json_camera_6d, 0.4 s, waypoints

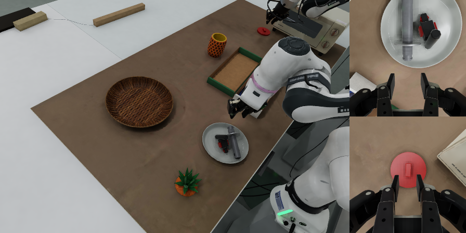R 578 -572 1395, -15 24 96, 99 5 15, 30. L 233 -6 851, -16 47 87, -98 4 -20, 46. Camera 761, 13 -60 -79
{"right": {"position": [0.578, -0.572, 1.395], "rotation": [0.013, -0.968, 0.249, 0.988, 0.050, 0.145], "gripper": 0.030}, "left": {"position": [0.233, -0.006, 0.851], "rotation": [0.126, 0.880, -0.458, -0.979, 0.037, -0.199], "gripper": 0.046}}

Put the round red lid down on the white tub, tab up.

{"right": {"position": [0.576, -0.557, 1.437], "rotation": [0.009, -0.975, 0.221, 0.990, 0.040, 0.136], "gripper": 0.030}, "left": {"position": [0.234, -0.005, 0.850], "rotation": [0.120, 0.882, -0.456, -0.980, 0.031, -0.198], "gripper": 0.046}}
